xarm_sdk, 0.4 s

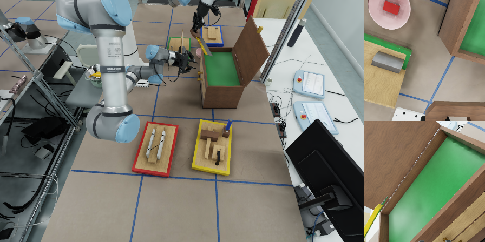R 453 -179 255, 76 38 -53, -23 -60 -76, 30. L 441 99 325, -35 -14 -93, 34 -94 1, 26. Camera 415 -1131 1006, -2 57 -82, 100 5 1
right.set_servo_cartesian([453.3, -178.6, 254.6, -124.7, -22.0, -49.2])
right.set_gripper_position(291)
left.set_servo_cartesian([441.4, 98.8, 325.5, 179.3, 22.1, 19.7])
left.set_gripper_position(250)

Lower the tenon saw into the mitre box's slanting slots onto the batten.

right.set_servo_cartesian([446.8, -61.4, 321.1, -115.2, -3.4, -69.7])
right.set_gripper_position(288)
left.set_servo_cartesian([441.6, 98.8, 325.4, 179.3, 22.2, 19.7])
left.set_gripper_position(3)
